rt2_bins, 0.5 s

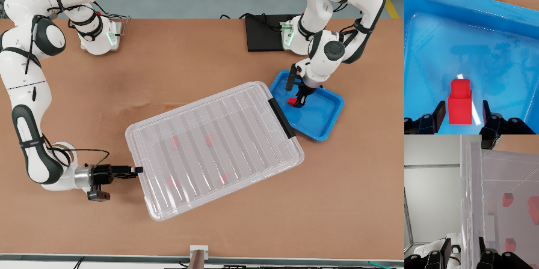R 700 -204 177, -10 99 0, 0 0 -100, 42. L 331 463 35, 1 0 -100, -95 33 -1, 55. Camera 865 35 1058, -33 -2 -94, -1 100 -2

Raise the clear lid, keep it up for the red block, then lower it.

0 128 128 128 128 128 128 135 128 128 128 128 128 128 94
